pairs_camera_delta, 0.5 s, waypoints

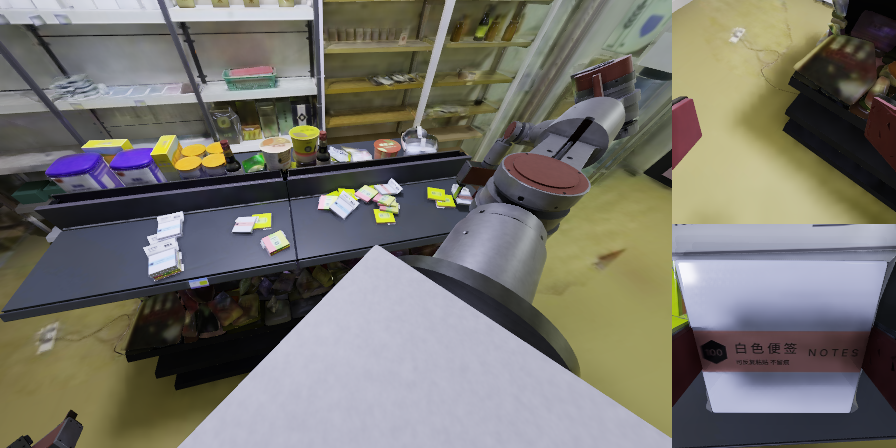R 562 -121 996, -13 66 74, 99 11 8, 76. L -722 528 574, -60 8 80, 64 -55 53, 84. Base. Head -49 49. Camera 700, 2 -67 -74

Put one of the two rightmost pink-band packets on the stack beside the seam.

R: position x=-2 y=-22 z=-26 rotation rx=-0.5 ry=+4.3 rz=-4.4 grip=-12 | L: position x=+0 y=+0 z=+0 | base forward=+0 left=+0 turn_left=+0.0 | head pan=+0.0 tilt=+0.1
